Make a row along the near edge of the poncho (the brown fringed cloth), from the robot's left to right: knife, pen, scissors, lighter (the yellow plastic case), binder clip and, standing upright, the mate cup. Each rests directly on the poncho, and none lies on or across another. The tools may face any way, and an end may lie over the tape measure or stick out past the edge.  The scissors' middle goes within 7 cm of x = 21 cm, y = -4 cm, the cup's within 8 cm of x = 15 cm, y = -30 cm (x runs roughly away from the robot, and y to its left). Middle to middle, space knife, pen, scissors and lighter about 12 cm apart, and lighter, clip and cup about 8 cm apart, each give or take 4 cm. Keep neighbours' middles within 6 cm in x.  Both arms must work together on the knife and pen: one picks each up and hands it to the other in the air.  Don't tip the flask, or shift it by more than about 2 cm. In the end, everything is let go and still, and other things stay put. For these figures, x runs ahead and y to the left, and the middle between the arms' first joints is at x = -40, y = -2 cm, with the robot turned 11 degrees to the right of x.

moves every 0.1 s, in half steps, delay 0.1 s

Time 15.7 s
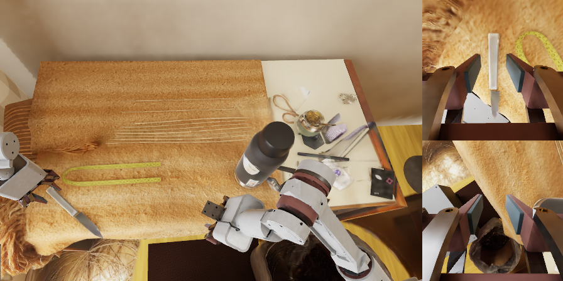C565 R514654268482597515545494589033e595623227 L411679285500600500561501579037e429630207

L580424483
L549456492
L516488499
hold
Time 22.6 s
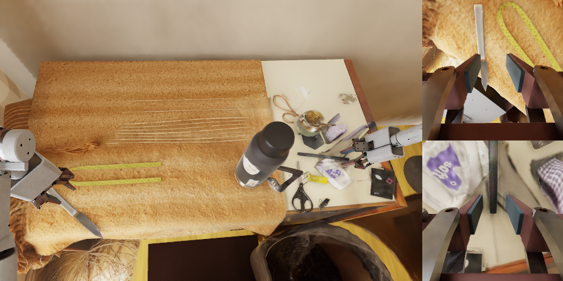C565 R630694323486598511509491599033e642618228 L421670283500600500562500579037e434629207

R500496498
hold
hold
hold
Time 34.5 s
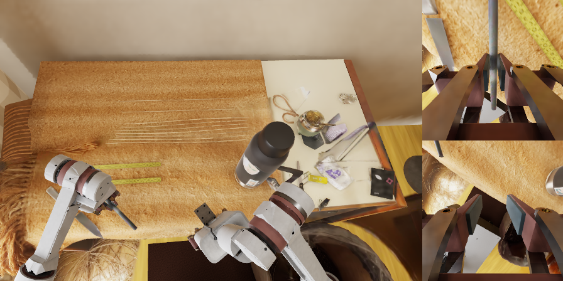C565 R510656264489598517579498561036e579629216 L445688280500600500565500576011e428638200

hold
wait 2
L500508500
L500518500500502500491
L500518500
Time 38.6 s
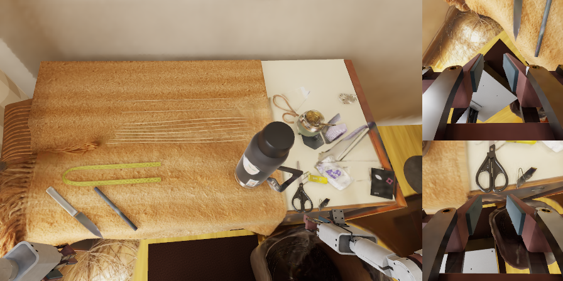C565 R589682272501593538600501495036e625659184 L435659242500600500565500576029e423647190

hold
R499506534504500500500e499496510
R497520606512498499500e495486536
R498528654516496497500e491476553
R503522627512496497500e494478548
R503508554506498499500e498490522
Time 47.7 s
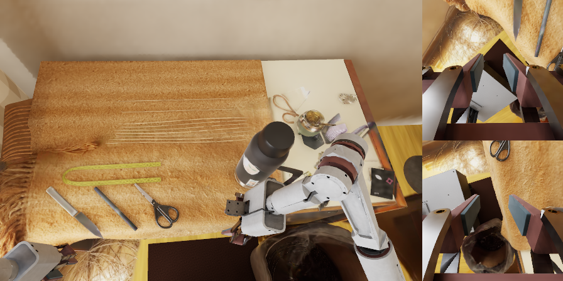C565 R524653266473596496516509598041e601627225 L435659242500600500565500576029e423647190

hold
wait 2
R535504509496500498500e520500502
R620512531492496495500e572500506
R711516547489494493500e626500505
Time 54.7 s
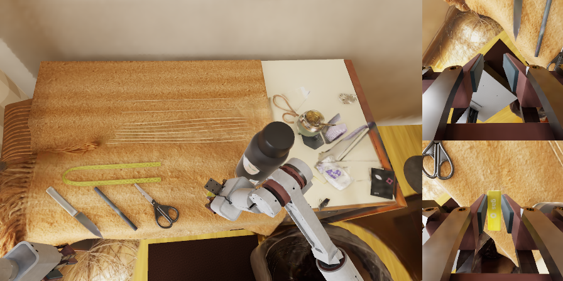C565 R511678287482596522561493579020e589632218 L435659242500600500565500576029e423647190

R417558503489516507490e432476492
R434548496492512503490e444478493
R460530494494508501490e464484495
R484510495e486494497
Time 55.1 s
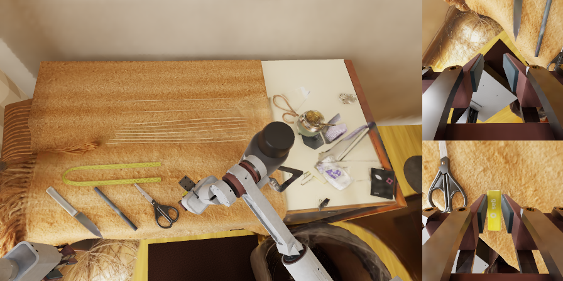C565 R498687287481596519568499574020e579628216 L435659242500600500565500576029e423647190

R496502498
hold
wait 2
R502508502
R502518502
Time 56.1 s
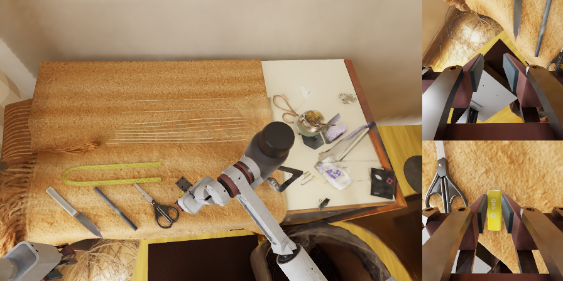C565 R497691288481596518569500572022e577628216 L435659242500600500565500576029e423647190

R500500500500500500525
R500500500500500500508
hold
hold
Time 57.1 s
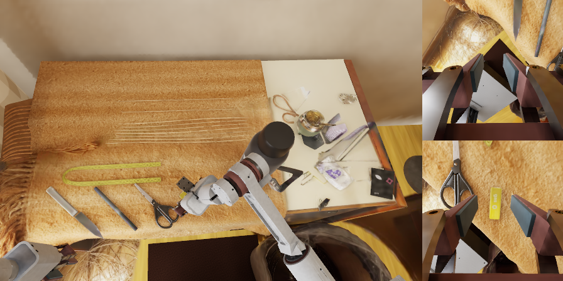C565 R502680284479597515559500581047e582629217 L435659242500600500565500576029e423647190

R558456457502464500500
R560456459502464500500
R558456459500462500500
R534474479500480500500
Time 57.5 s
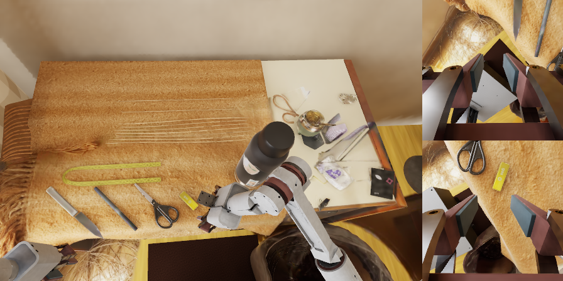C565 R514671274475597509533499594047e592633218 L435659242500600500565500576029e423647190

R510494497
hold
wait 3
R522502498498496502500e518508498
R583508489496488504500e561526489
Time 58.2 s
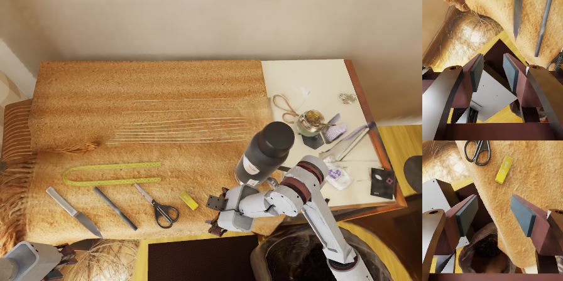C565 R516670273475596508531500595047e597634218 L435659242500600500565500576029e423647190

R657514478494482503500e615544476
R706514464494478501500e646548461
R719510453496476500500e653542447
R689506448500480498500e635530446
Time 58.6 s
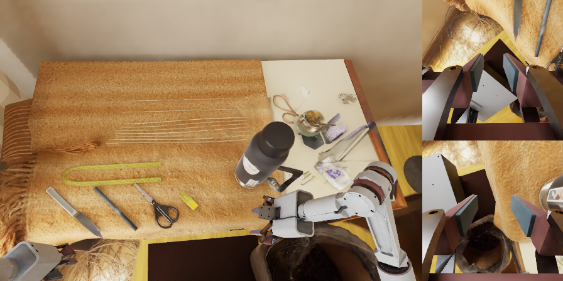C565 R554672265472596499512504599047e620642212 L435659242500600500565500576029e423647190

R624504463502486498500e590516460
R552502484e536506483
R510500497
hold
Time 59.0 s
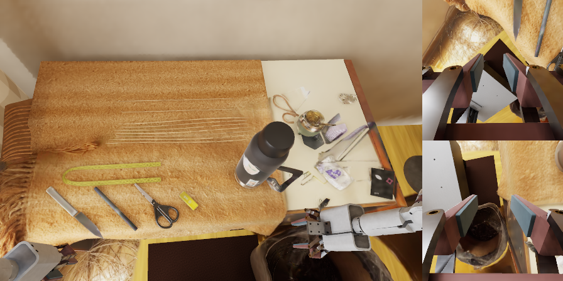C565 R570673260473596498507504600047e635645206 L435659242500600500565500576029e423647190

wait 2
R504502502e500498502
R509506509500494498500e503494506
R516512520500484498500e507488513
R525518530500478498500e513484515
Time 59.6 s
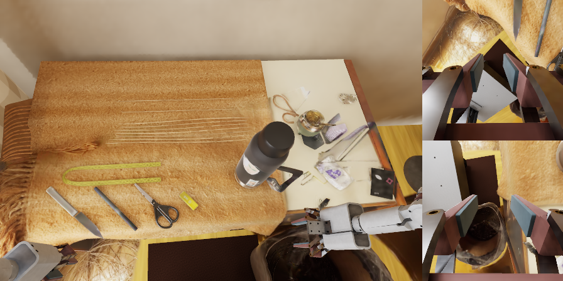C565 R571674261474596497502503600047e635644206 L435659242500600500565500576029e423647190

R533522535500476498500e517480518
R541524540500472498500e520478520
R550524545500468498500e522474522
R556524547500468500500e522472522
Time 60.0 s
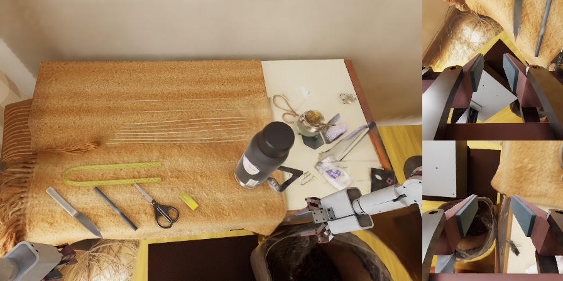C565 R580679270476597492478503597047e639640210 L435659242500600500565500576029e423647190

R560526547500470500500e524472520
R564524546502470500500e524472520
R565522542502472502500e524472518
R561520536502476502500e523474516
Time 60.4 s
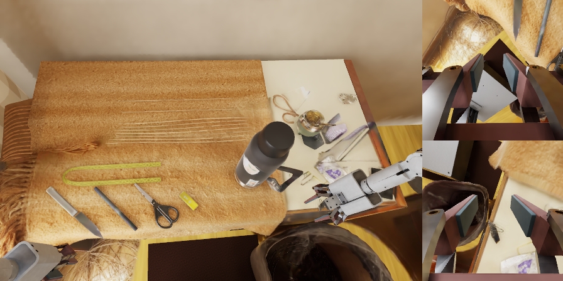C565 R591684279477597488458501591047e643634214 L435659242500600500565500576029e423647190

R557516531502478502500e519476514
R548512526500482502500e513480513
R536508519500488500500e509484509
R521504512502494500500e508492505
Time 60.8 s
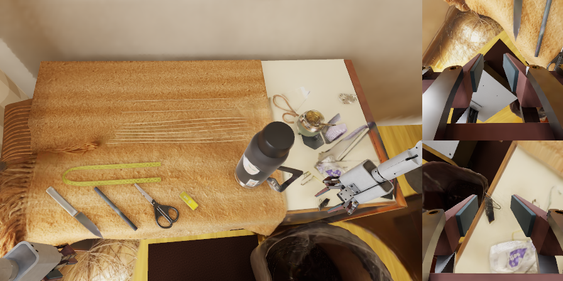C565 R602687285478596485444500583047e647630217 L435659242500600500565500576029e423647190

R508500505e504498500
hold
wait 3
R504512500
R508524501498502500500
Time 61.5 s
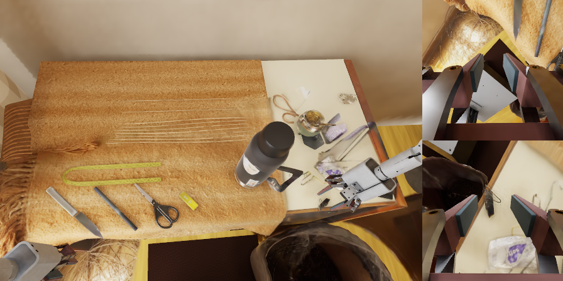C565 R603688286478597486443499582047e648629217 L435659242500600500565500576029e423647190

R508522501
R504522500
R500526500
R500522498
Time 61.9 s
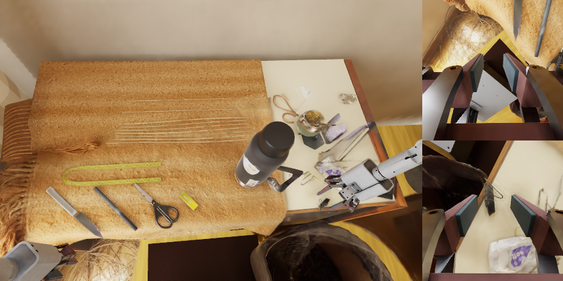C565 R605693287478596486444499583047e647630216 L435659242500600500565500576029e423647190

R500510498500502500460
R500502500500502500460e492508495
R500500500500500500464e492506497
R498500500500500502474
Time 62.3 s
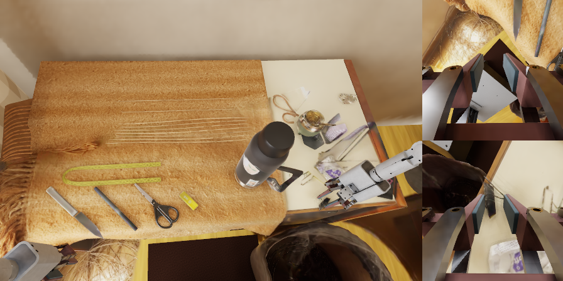C565 R605694287478597486444499583027e647631216 L435659242500600500565500576029e423647190

R500500500500500500474
R500500500500500500474
R498478500
R500456500
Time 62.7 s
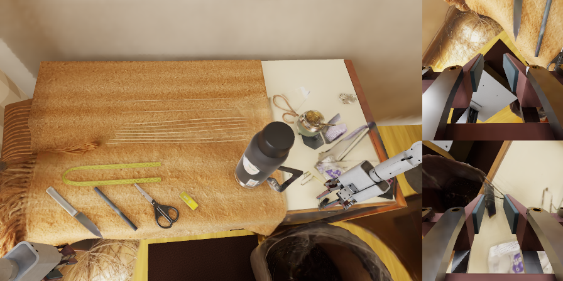C565 R605694286478596485444500583027e646631216 L435659242500600500565500576029e423647190

R468442477500514500490
R435434458500528500490
R422436451502532502490
R422436449502532500490
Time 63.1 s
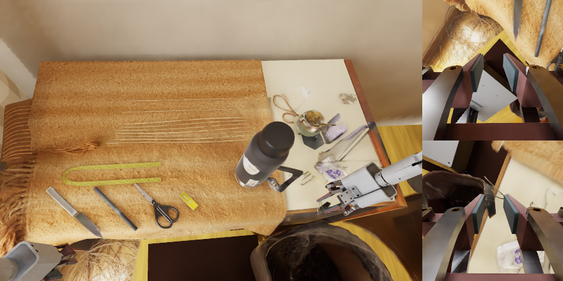C565 R594680279476596490460500591027e645634214 L435659242500600500565500576029e423647190

R422436447502530500490
R422436449502530502490e449526491
R454464470500518502490e462516495
R485490493
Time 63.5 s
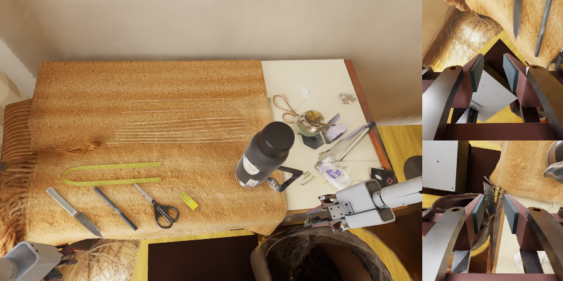C565 R580668269474596495478499598027e639638212 L435659242500600500565500576029e423647190

hold
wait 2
R469510505500504498490e478502504
R390534514503512494490e425508511
R302554515507518493490e368512514
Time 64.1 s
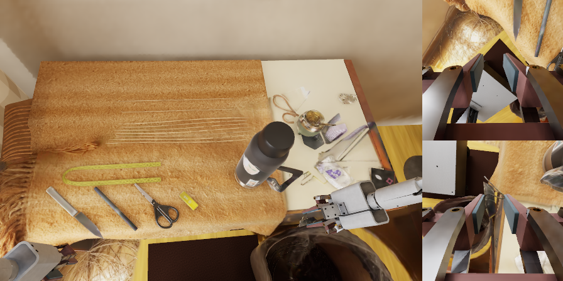C565 R572672271476597497484499599027e629639212 L435659242500600500565500576029e423647190

R257554503513518493490e341508508
R270536488514514495490e350502499
R343518484512508497490e396498495
R435504490e456498496
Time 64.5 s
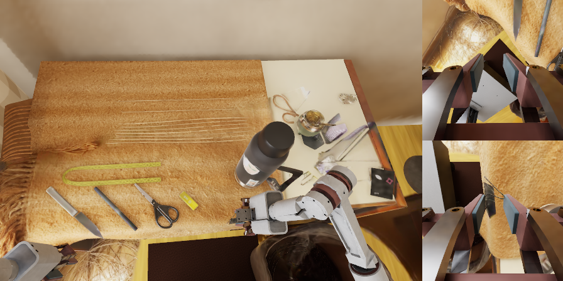C565 R528680271480597509496490599027e606641213 L435659242500600500565500576029e423647190

R488500497
hold
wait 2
R493504511498508502490e492496501
R476514540495532508490e476490504
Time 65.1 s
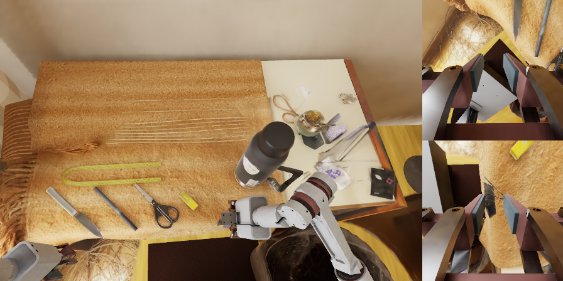C565 R527681272480598509498490600027e600640213 L435659242500600500565500576029e423647190

R460526567493556511490e457484506
R454536570489564511490e445478507
R457536556489558509490e447478505
R471524534492538505490e464484503
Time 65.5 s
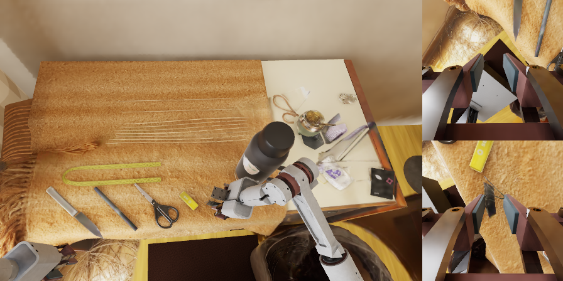C565 R518688286477597513542498591027e593637214 L435659242500600500565500576029e423647190

R487510511496512502490e484494501
R496502502
hold
hold
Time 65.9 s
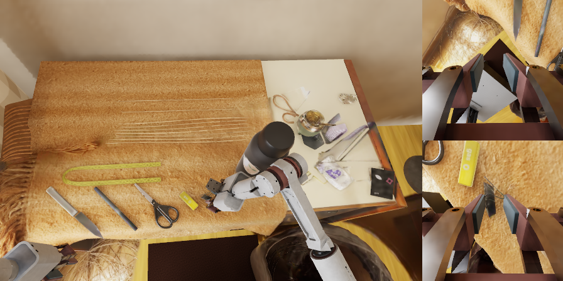C565 R517689287477597512547500588027e590636214 L435659242500600500565500576029e423647190

hold
R500510500
R500518500502502500490
R500518498
R500514498
R498508500500500500521
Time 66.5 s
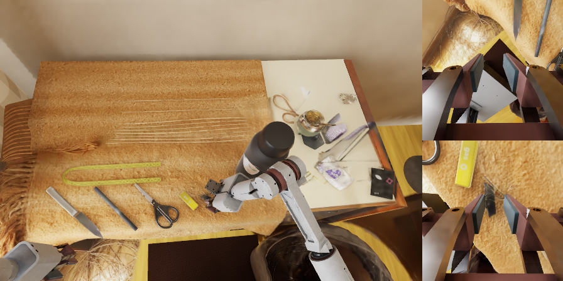C565 R516691288477596513548499588027e590637213 L435659242500600500565500576029e423647190

R500504498500500500521
R500500498500500500519
R500500500500500500505
hold
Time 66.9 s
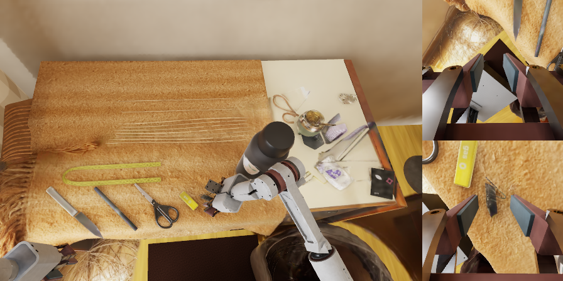C565 R516692287477596514548499588046e590637213 L435659242500600500565500576029e423647190

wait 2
R500476500
R500452500
R507440463502514502533
R515438425504528502533
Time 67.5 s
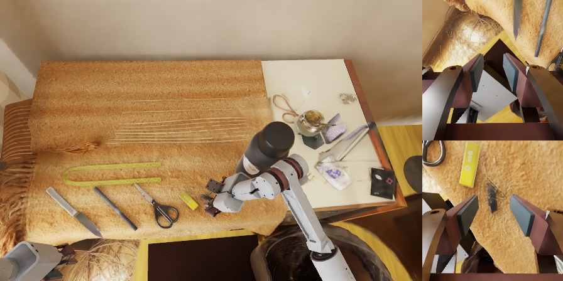C565 R517686286477596514550499587051e590637213 L435659242500600500565500576029e423647190

R516442407504532502523
R514440407506534503506
R507466446504518500500
R499492486e504502498
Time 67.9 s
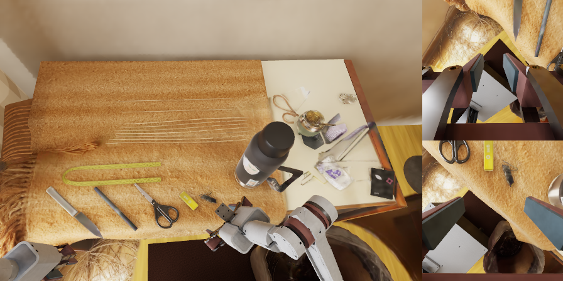C565 R520673267480596522568498573078e591645205 L435659242500600500565500576029e423647190

hold
hold
hold
hold
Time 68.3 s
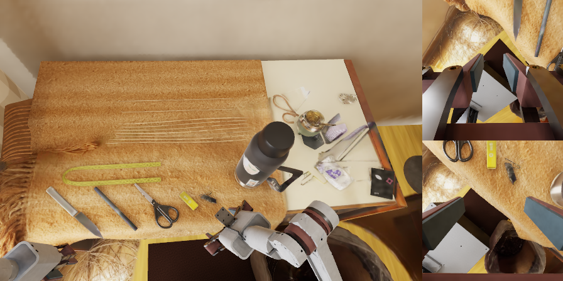C565 R520673267480596522568498573078e592645205 L435659242500600500565500576029e423647190

R521494512500510500500e504498502
R579480539496534496500e511494511
R651462564495564493500e522488520
R705446570493590493500e532484527
R734440551488604495500e537480531
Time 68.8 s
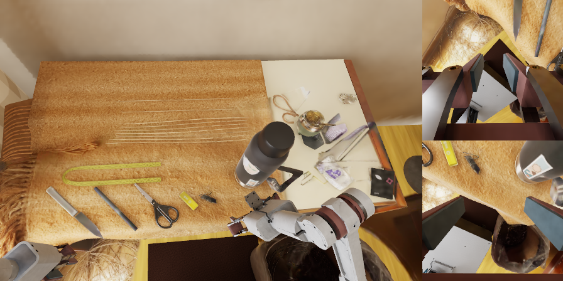C565 R549667278495597523593496536078e596643208 L435659242500600500565500576029e423647190

R733440523486608499500e539480532
R703446496488600503500e538480527
R654458482490580503500e532484521
R592476484492550503500e519490514
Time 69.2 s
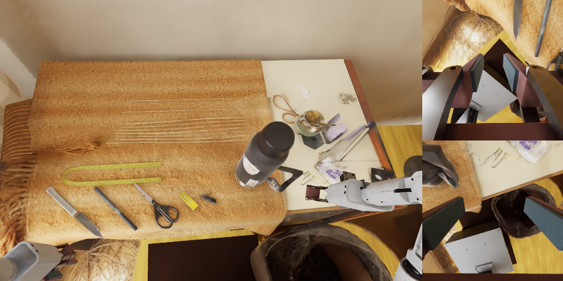C565 R589657279508599513596496471078e602640213 L435659242500600500565500576029e423647190

R533490493498518502500e508496505
R504498500
R500500500
hold
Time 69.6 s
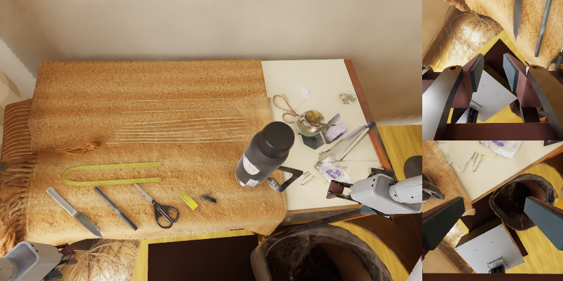C565 R596654278508599510591497458078e604638214 L435659242500600500565500576029e423647190

hold
R499502510e500496504
R501506532502502498500e497492508
R503514558506506497500e497486514
R502518587508508495500e494478520
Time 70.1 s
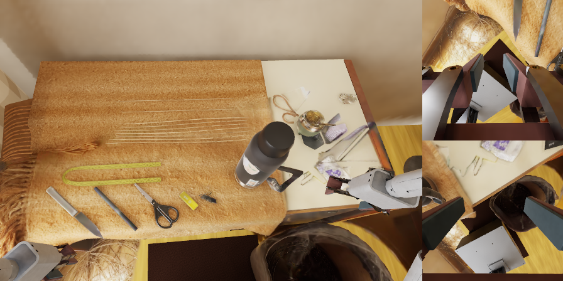C565 R597656285510599512590497456078e603636216 L435659242500600500565500576029e423647190

R503524605511508493500e492472525
R502528615513508493500e492468527
R501534621515508493500e491466529
R501536621515508491500e491462529
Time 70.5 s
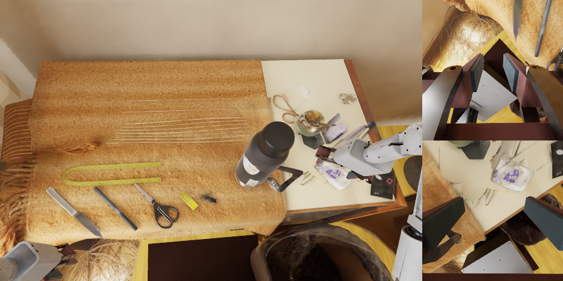C565 R597662310516597521586497450078e602630221 L435659242500600500565500576029e423647190

R500540614515506491500e491460529
R499538604515504493500e492462527
R498536592514504495500e492464523
R497530578512502495500e492468521
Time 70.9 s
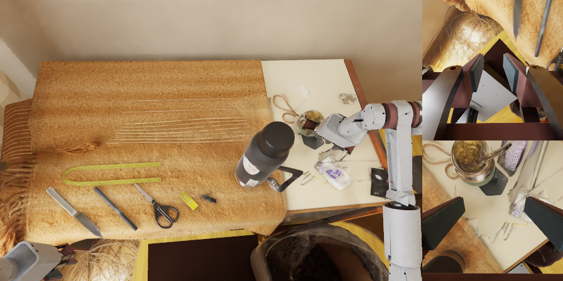C565 R597670330521593530584498446078e600624226 L435659242500600500565500576029e423647190

R497526560510502495500e494472518
R496520542508502497500e495480512
R498512524e497488506
R499504508e500496502
